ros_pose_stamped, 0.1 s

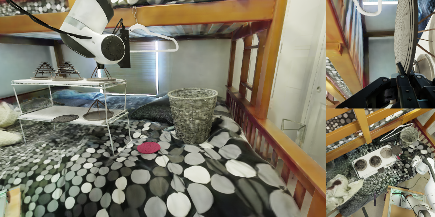R 333 -490 590, 98 -17 -4, -3 6 -100, 5. Camera -498 -238 587, 77 -56 -31, -60 -80 -2
pose: {position: {x: 0.3329, y: -0.4898, z: 0.5899}, orientation: {x: -0.446, y: 0.565, z: -0.518, w: 0.461}}
gripper: {position: 0.0049}

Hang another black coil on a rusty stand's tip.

pose: {position: {x: 0.3331, y: -0.4895, z: 0.5881}, orientation: {x: -0.453, y: 0.562, z: -0.517, w: 0.460}}
gripper: {position: 0.0003}
